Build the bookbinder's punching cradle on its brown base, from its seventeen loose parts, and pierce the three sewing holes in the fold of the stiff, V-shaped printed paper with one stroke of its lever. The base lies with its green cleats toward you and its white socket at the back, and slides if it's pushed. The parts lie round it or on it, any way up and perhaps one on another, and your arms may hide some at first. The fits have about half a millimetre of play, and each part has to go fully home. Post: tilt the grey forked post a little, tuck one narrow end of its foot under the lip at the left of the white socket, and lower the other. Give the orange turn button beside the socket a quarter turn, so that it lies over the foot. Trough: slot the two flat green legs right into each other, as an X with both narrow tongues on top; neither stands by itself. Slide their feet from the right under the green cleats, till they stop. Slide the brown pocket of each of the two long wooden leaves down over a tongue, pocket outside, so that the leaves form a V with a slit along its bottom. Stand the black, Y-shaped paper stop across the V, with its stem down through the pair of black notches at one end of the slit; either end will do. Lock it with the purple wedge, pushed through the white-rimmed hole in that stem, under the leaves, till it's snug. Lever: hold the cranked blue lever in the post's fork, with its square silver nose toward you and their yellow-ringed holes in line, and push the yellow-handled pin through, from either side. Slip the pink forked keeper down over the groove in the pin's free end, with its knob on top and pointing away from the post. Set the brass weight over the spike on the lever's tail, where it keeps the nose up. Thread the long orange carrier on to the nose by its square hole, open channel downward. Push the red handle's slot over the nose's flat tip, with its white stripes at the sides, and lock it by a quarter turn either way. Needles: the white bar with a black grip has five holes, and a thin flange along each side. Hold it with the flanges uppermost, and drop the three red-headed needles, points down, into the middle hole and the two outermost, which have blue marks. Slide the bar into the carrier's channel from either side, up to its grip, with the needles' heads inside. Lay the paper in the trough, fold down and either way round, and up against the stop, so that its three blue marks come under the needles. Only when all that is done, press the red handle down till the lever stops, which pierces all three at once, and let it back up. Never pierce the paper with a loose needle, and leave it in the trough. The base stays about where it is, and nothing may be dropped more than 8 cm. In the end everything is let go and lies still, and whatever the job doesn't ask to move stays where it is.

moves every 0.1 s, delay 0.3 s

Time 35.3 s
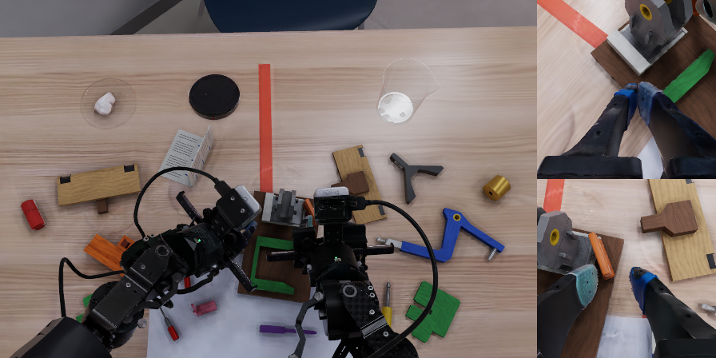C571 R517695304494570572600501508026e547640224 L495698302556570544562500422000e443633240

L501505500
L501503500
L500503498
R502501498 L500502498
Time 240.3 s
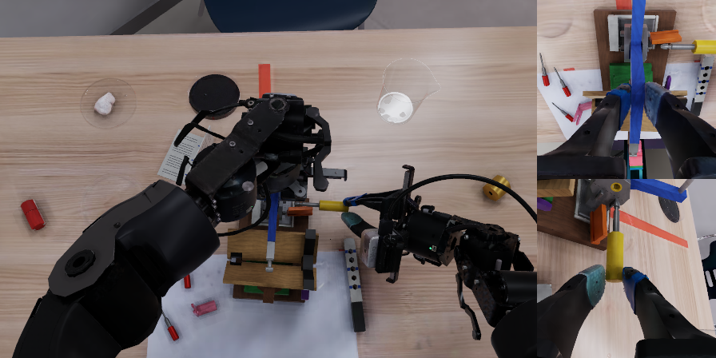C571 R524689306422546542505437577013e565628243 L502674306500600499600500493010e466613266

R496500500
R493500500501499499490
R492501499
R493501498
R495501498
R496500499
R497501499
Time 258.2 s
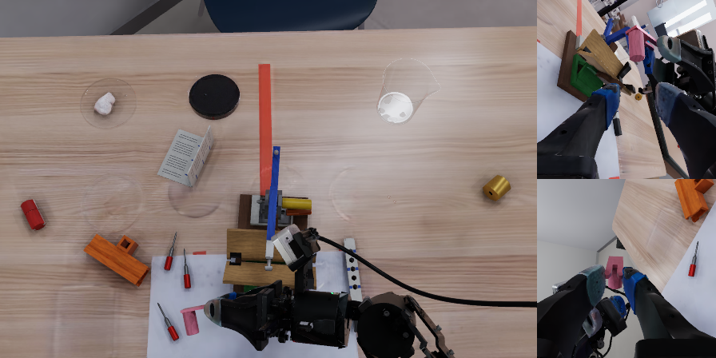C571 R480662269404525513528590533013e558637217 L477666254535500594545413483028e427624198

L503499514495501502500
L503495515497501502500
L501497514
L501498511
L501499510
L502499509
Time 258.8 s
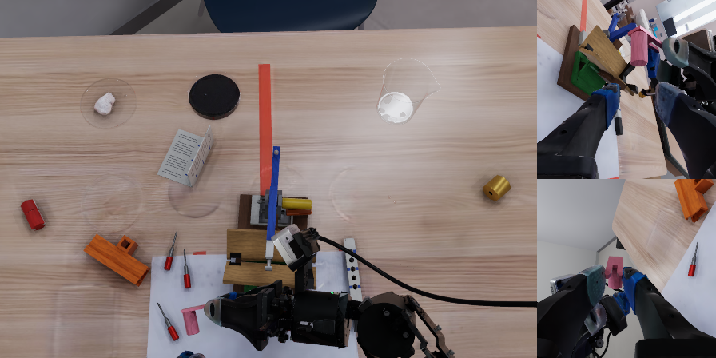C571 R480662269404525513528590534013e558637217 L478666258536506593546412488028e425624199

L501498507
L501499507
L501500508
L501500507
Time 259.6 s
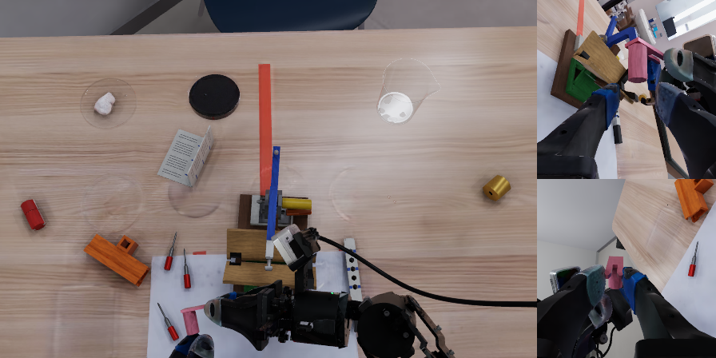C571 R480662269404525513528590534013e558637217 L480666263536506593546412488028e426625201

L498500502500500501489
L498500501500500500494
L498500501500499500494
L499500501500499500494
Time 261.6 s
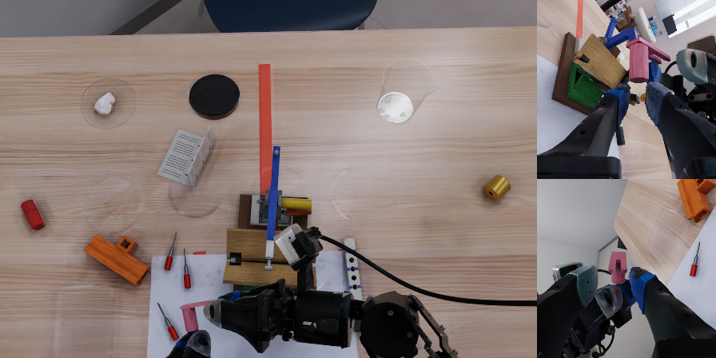C571 R484660269404524513527590534025e560636216 L479666265540505592552417482013e425625202

R535503503518500495500 L491501519511508515490
R534505503518500495500 L491502519511508516490
R535505504518500495500 L492501519511509516490
R535506504518500495500 L493502519511508515490
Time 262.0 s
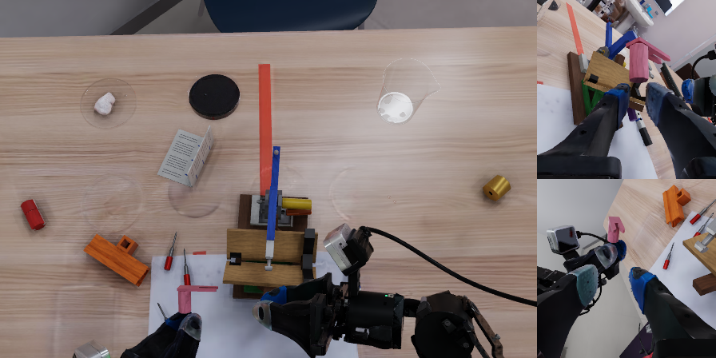C571 R496660269404524516529580553025e567632214 L477667269549501587563430466013e423625207

R536508501518497493500 L494501518512508515490
R536507501518497493500 L495501518511508515490
R537506503518498493500 L495502519511508515490
R535504505519499495500 L496501519512508515490
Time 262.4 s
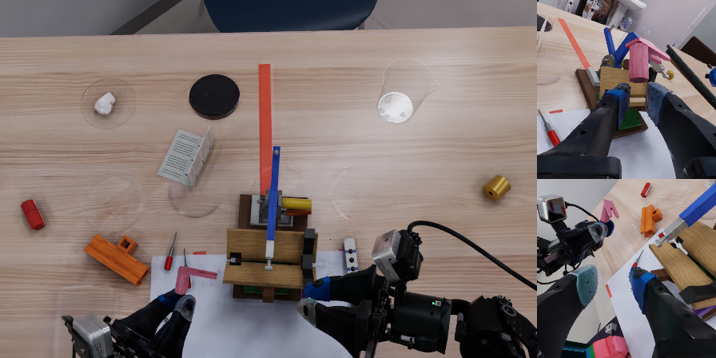C571 R510661271405523523532558574025e581621218 L476668275561500579570453446013e422625212

R535504505519499495500 L497501519511508515490
R536505505518500494500 L500501519511508515490
R537504506519501494500 L501501519511508515490
R538505506519500494500 L502500519511508515490
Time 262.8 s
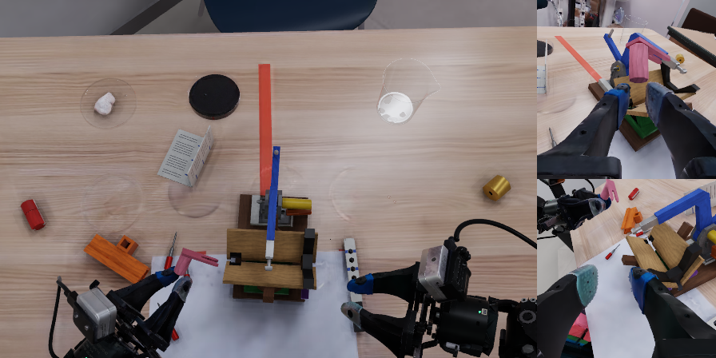C571 R521662271406522525532537587025e587612224 L475669281569502572570474434013e422625217

R538505506519500494500 L503500519512508514490
R537504507519501494500e501498507 L504500519512508514490
R536503507519500495500e499500508 L505500519511508514490
R523502503511499496500 L507499519511508514490
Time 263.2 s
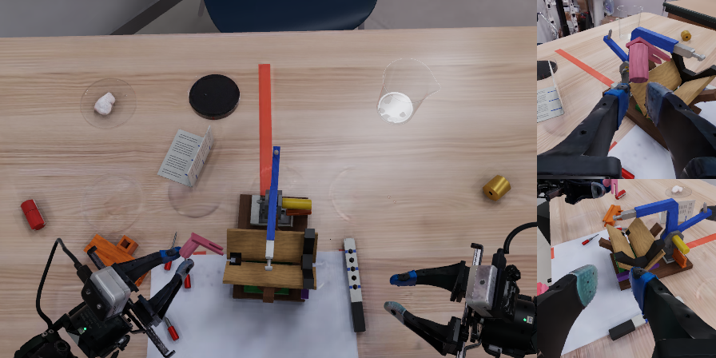C571 R536664273407520530532507595025e588610224 L476670287577509563563502422013e422625224

R511502503504501498500 L507499520511508514490
L509499519512508514490
L509499520512508513490e508502515
L511499519511508513490
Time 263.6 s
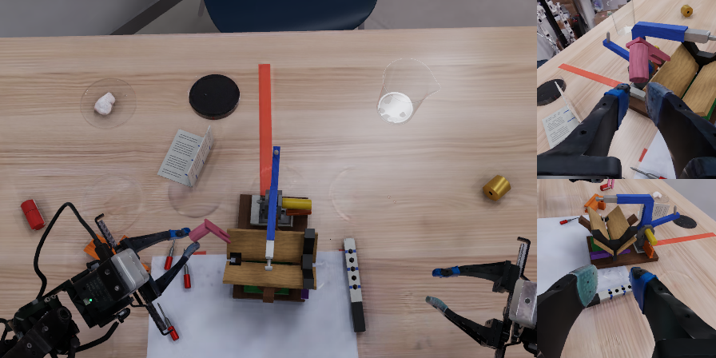C571 R545664275408519534532490594025e588610226 L478671293582517554550525417013e423624230

L511498521511507513490
L512498520512508513490
L513499519512508514490
L514499519511508514490
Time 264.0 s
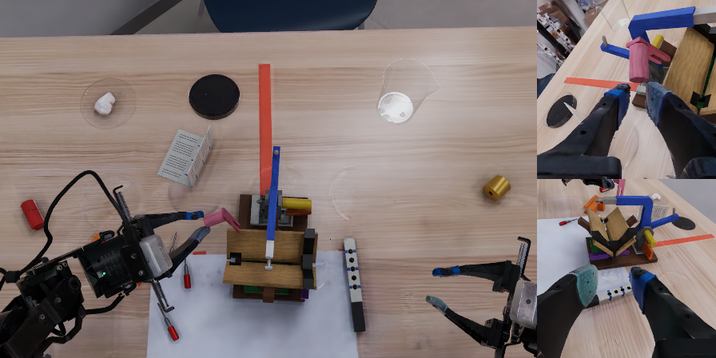C571 R545664275408519534532489594025e588610226 L481672299584526547533545417013e425624236

L515497519511509513490
L510497514507505507490
L509497512506504506490
L509500510507505508490
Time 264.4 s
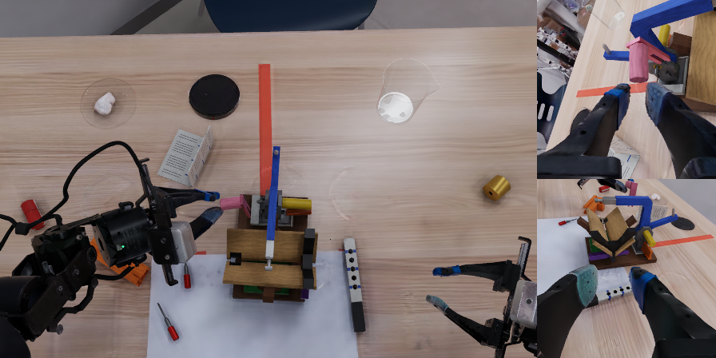C571 R545664275408519534532489594025e588610226 L485674304584536542514560421013e428624241

Re501497504 L510500510507505508490
Re501497504 L507498509505503505490
L504501506503502503490
L503504504502502503490
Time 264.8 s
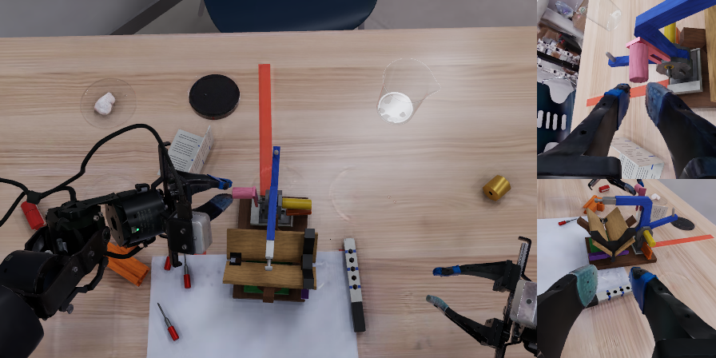C571 R545664275408519534532489594025e588610226 L488674308582541539502567426013e430623246

L503505502
L503504501e506506499
L502506500e507506498
L501506500
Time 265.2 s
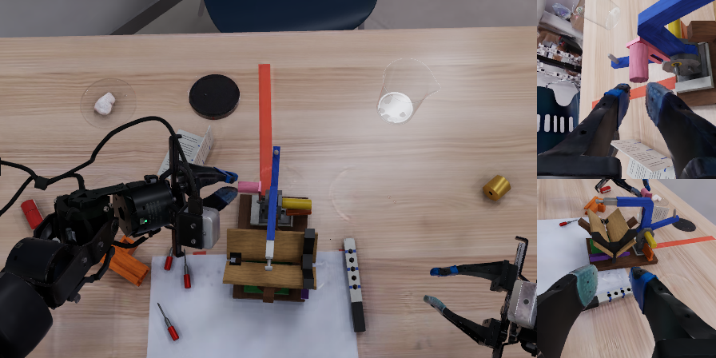C571 R544664275408518533532489594025e588610227 L490675310581544538496570429013e432622248

L501506497
L501503499
hold
hold
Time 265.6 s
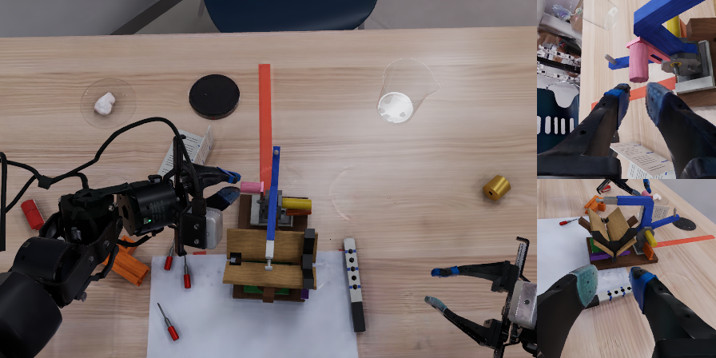C571 R545664275408519533532489594025e588610227 L490676310581544538495570429013e434624248

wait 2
L499502500
L499503501
L500505500
L501507500
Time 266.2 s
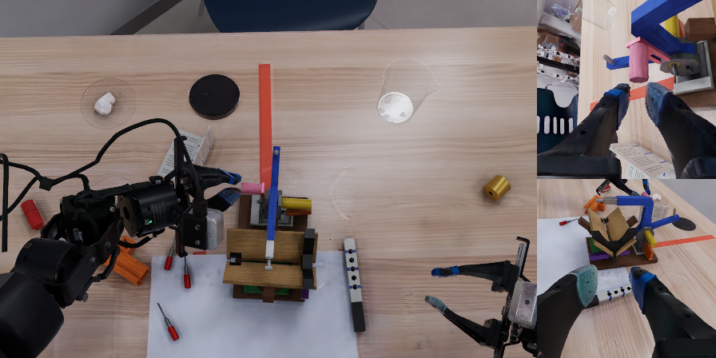C571 R545664275408519533532489594025e588610227 L490677310581544538495570429013e435624248

L501506500
L501506499
L502506499
L502507499
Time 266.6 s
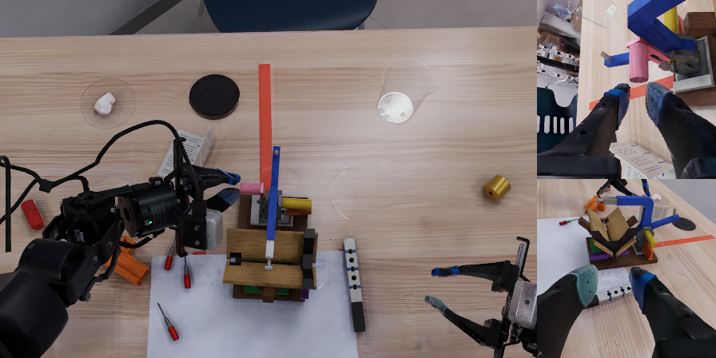C571 R545664275408519533532489594025e588610227 L490678310581544539496571429013e436625249

L502508499
L502508500
L501507501
L501507501
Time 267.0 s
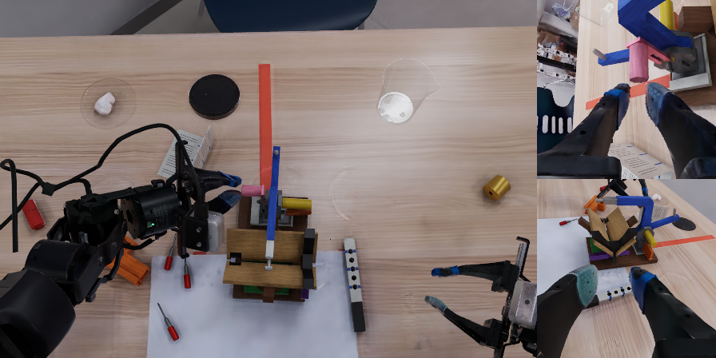C571 R545664275408519533532489594025e588610227 L490681310581544539496571429013e438625249

L501504501
hold
hold
hold
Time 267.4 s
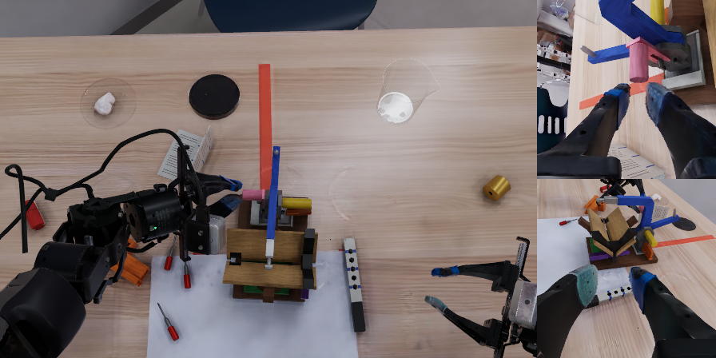C571 R545664275408519533532489594025e588610227 L491684310581544538496570429013e441626250

hold
L500501500
L500503500
L500505500
L500506500
L501506501
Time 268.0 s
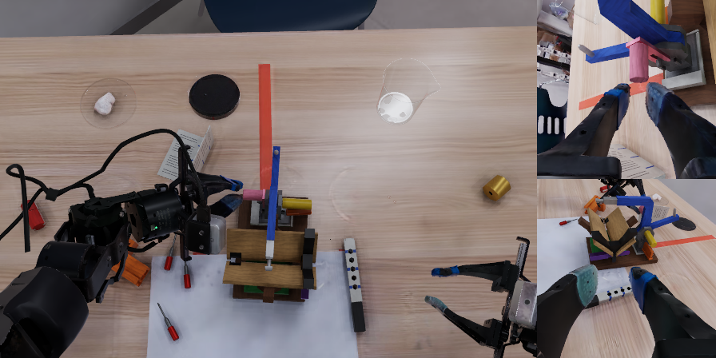C571 R545664275408519533532489594025e588610227 L491684310581544538496570429013e443626251

L501506501
L501504500
hold
hold
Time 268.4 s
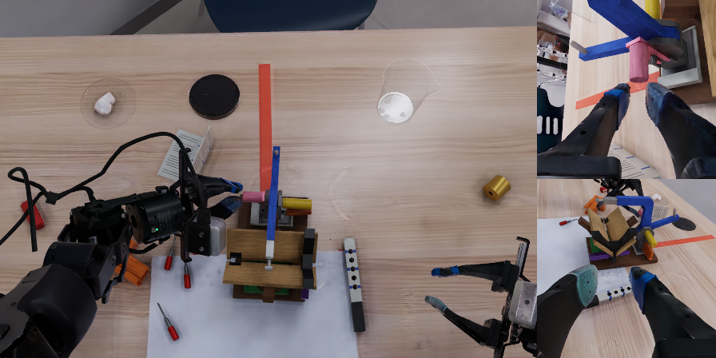C571 R545664275408519533532489594025e588610227 L491687310581544538496570429013e445627252

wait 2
L500500500500500501514
L500500500500500501507
hold
L498501500
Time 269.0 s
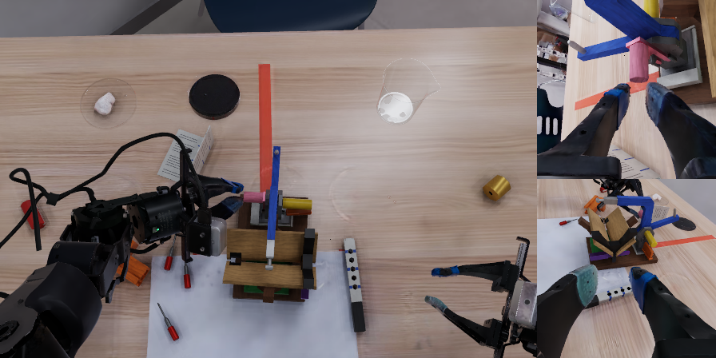C571 R545664275408519533532489594025e588610227 L491687310581544538496570429014e447627252

L498501500
hold
hold
R505504505497508500500 L489496496
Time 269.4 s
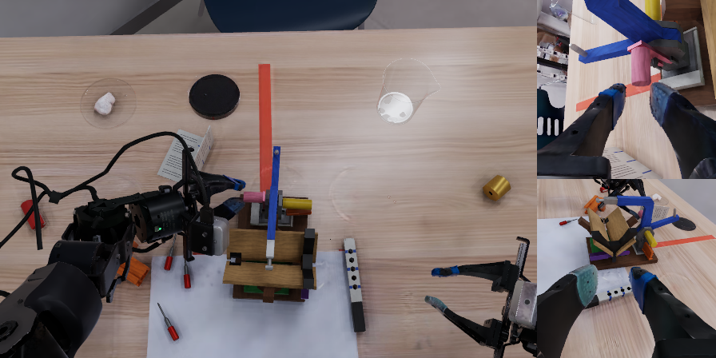C571 R545664275408519533532489594025e588610227 L491686310581544538495571429019e446627252

R510508509494515499500 L480491491499499500500
R511512508492517499500 L472488484496497496500
R510510509493518500500 L469487479494496492500
R510510509493518500500 L470488475491495489500
R510510509492517499500 L471489473489494488500
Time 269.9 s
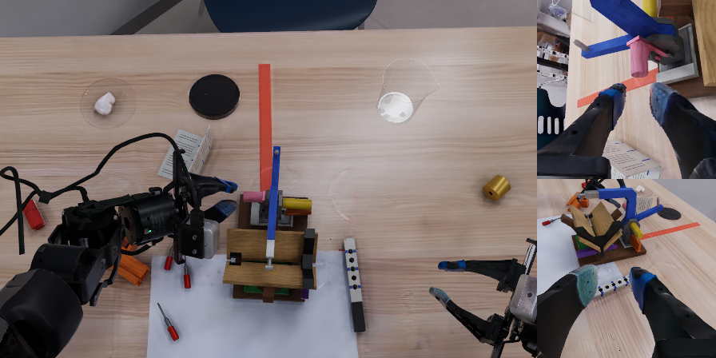C571 R548666278413521545545493589025e589609225 L488684308582544538495570428019e439626249

R510510509492517499500 L472489473489493488500
R509509510493517500500 L472490472489493488500
R509511509492517500500 L473490472489493487500
R509510509492518500500 L473490472489493487500
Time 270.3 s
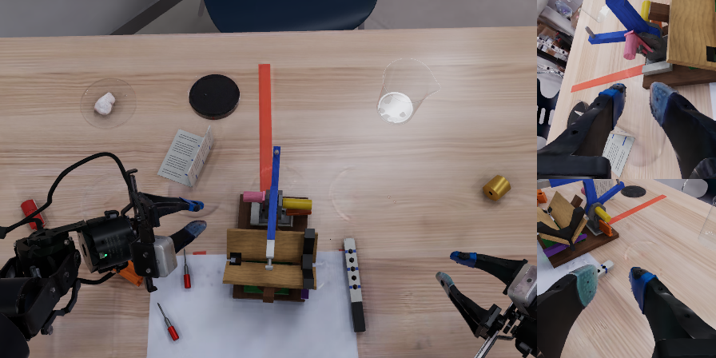C571 R553670284430528566569501572025e589608223 L476678298585534539513559420019e427624239

R508510509493518501509 L473490472488494488500
R508510509493517501509 L473490472488494488500
R508510510493517500513 L473489473489493488500
R506510510493517501508 L474490472489493488500
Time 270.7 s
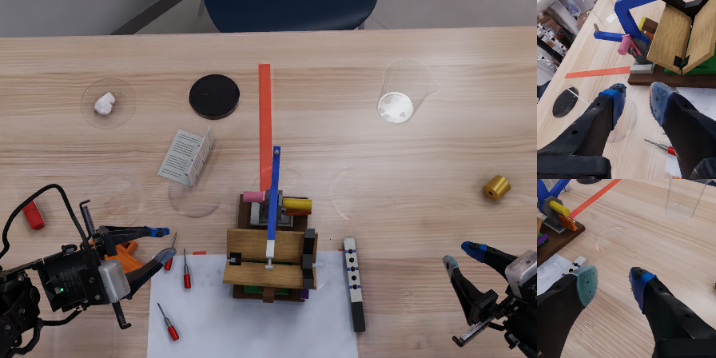C571 R557673288447535578584506554027e589608221 L468673289587525542528544415019e421622231

R506510509493517502506 L474490472488494488500
R507510509493518501500 L474490472488494488500
R506510510493518501500 L483495483493496493500
R505509512494517502500 L493500492497498498500
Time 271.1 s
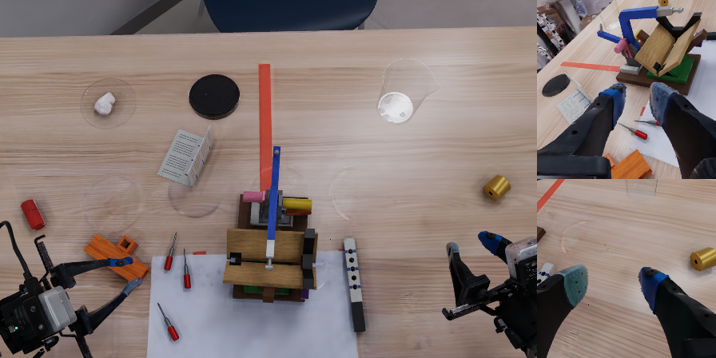C571 R563678294472544585596509527042e589610221 L458667277587514547544522413019e416617223

R506508513494517502500e490517497
R507506514494518501500e488519497
R509508511494518501500 L500499502
R508511509493518501500 L500498502
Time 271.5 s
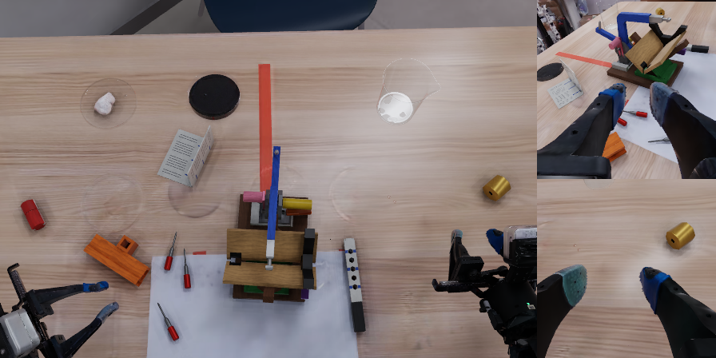C571 R568682299495552585600510500043e586614221 L454666273586512549548514413019e414615220

R509510511493518501500
R510508514494518501500e480522507
R510509513494518501500e477523508
R510510511494519501500
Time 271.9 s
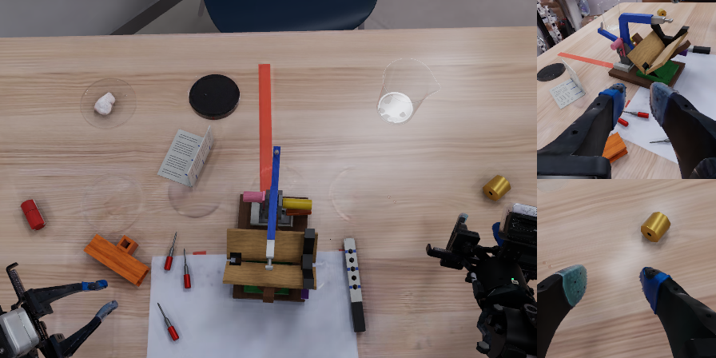C571 R572685302514559579597508477043e582620222 L454666273586512550548514413019e414615220

R511510511494519500500
R509507512495517500500
R505505509496511501500
R504506506498506501500e486508508
